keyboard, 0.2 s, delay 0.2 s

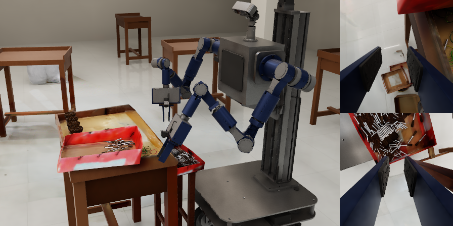R -19 775 2027, 1 98 -18, -100 0 -3, 21. L -31 694 1399, -49 85 -20, -15 15 98, 36. Camera 759, 0 34 94, 100 0 0

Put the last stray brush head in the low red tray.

L> a10 f2 w31 i3 e4 l5
